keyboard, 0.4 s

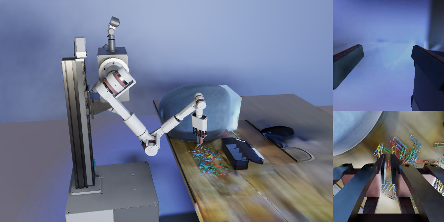R 198 828 1750, 9 95 29, 78 12 -62, 8. L -170 1209 2399, 30 95 6, 18 0 -98, 78. Base. Camera 873, 0 34 94, 100 0 0

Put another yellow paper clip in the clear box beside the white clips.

R> a8 f4 w3 i2 q5 l1 x1
